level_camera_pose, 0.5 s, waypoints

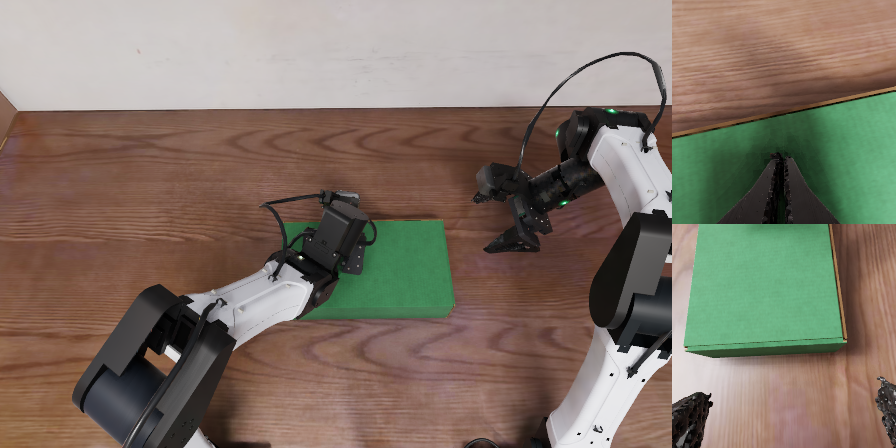R 246 678 388, -65 76 -5, -1 7 100, 93. L 4 738 394, 18 71 68, 98 -3 -22, 0. Camera 818, -1 87 50, 100 1 0
R561669347435576495499507600093 L501685348518571568598497478000

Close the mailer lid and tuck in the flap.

R566666345436577498499501600093 L500688347516573566598499478000
